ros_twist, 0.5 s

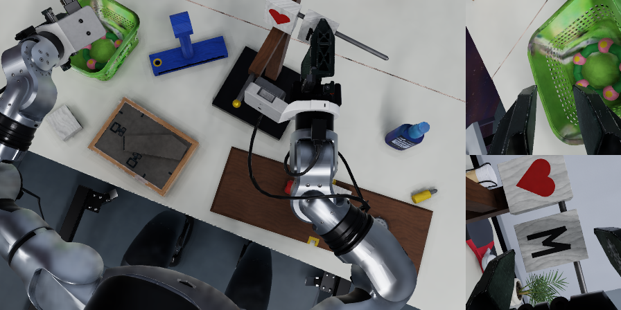R 417 -44 289, 95 31 2, -2 1 100, 74. L 368 352 130, 68 17 -71, -47 -64 -60, 29. Camera 133 -37 833, 18 7 -98, 37 -93 0

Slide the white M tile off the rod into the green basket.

right_twist: {linear: {x: 0.014, y: 0.004, z: -0.001}, angular: {x: 0.00, y: 0.00, z: 0.00}}
right_gripper: {position: 0.050}
left_twist: {linear: {x: 0.000, y: 0.000, z: 0.000}, angular: {x: 0.00, y: 0.00, z: 0.00}}
left_gripper: {position: 0.030}
